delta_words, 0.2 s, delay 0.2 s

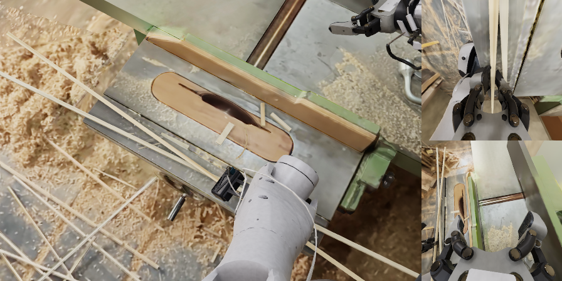R 267 678 524, -64 55 54, 66 3 75, 121. L 123 934 167, -2 100 2, 58 -1 81, 9. Camera 947, 0 94 34, 100 0 0

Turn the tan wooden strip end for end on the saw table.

L up 23 away 1 close 9
